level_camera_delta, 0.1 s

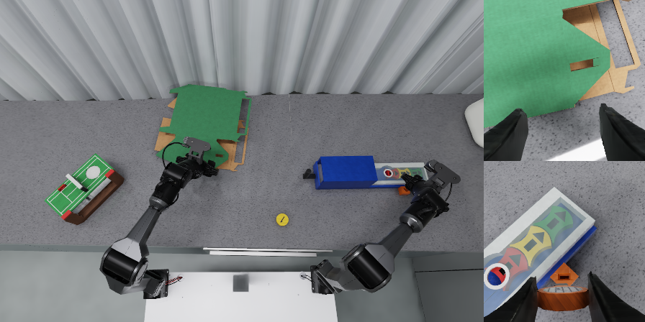R 600 919 291, 42 79 44, 72 1 -69, 36. L -130 937 383, 19 83 52, 94 -1 -34, 54. Camera 1056, 0 92 38, 100 0 0

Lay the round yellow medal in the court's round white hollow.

R501498499500500500464 L541508483499513500501
